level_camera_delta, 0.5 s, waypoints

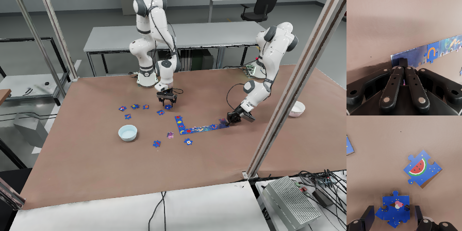R -41 960 1150, 0 100 -1, -99 0 13, 62. L 377 971 959, -56 82 -8, -82 -57 -11, 0. Camera 987, 0 68 73, 100 0 0

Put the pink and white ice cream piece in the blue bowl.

R500513501500500500499 L499505500500500500499
